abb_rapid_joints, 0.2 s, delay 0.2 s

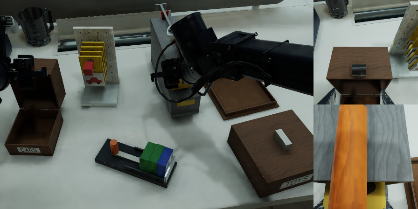R joints 27 117 95 -25 15 17, 505 -83 105, 68 7 -73, 9 -100 -2, 42. L joints -4 93 72 -13 6 5, 481 258 183, 80 -15 -58, -18 -98 1, 45. Camera -37 54 602, 67 -10 -73, -14 -99 0
T_ROB_R: MoveAbsJ [27.2,117.0,95.1,-25.1,15.4,17.4], vmax, fine, tool0;
T_ROB_R: g_MoveTo 42.1;
T_ROB_L: MoveAbsJ [-4.1,93.0,72.3,-13.0,5.8,4.8], vmax, fine, tool0;
T_ROB_L: g_MoveTo 44.9;

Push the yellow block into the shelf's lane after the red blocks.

T_ROB_R: MoveAbsJ [27.0,118.3,96.3,-26.0,15.3,17.2], vmax, fine, tool0;
T_ROB_R: g_MoveTo 35.6;
T_ROB_L: g_MoveTo 44.8;
